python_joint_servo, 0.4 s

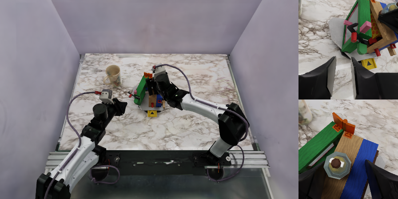R joints 46 96 68 2 21 8, 380 7 178, 84 35 -42, 40 -92 3, 70. L joints -22 38 19 5 1 -26, 266 182 162, 89 -38 -25, -25 -87 42, 27. Camera -162 46 951, 50 -1 -87, -1 -100 1
right.servo_j([0.798, 1.672, 1.190, 0.031, 0.370, 0.134])
right.gripper.move(0.070)
left.servo_j([-0.388, 0.663, 0.337, 0.081, 0.016, -0.450])
left.gripper.move(0.027)

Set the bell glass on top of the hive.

right.servo_j([0.717, 1.618, 1.137, 0.107, 0.027, -0.006])
